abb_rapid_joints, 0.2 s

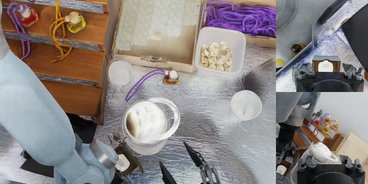R joints -113 40 9 132 -26 9 15, 231 -39 197, 73 66 -21, 64 -54 54, 68. L joints -33 -70 120 -130 56 8 49, 200 83 17, 15 -13 -98, 63 78 0, 86. Camera 128 14 1008, 26 5 -96, 20 -98 0
T_ROB_R: MoveAbsJ [-112.8,40.4,8.7,131.7,-26.3,8.6,15.4], vmax, fine, tool0;
T_ROB_R: g_MoveTo 68.3;
T_ROB_L: MoveAbsJ [-32.8,-70.1,119.8,-129.6,56.0,8.0,48.6], vmax, fine, tool0;
T_ROB_L: g_MoveTo 85.9;

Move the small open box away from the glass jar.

T_ROB_R: g_MoveTo 67.7;
T_ROB_L: g_MoveTo 64.8;
